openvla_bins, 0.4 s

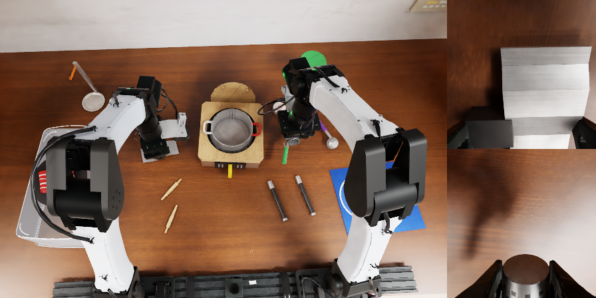R 195 -38 801, 1 41 91, 99 -10 3, 35. L -194 -7 839, -1 40 92, 29 88 -38, 70. Camera 796, 0 -36 -93

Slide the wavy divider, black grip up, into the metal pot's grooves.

128 128 128 129 129 128 0 129 128 128 128 108 74 75
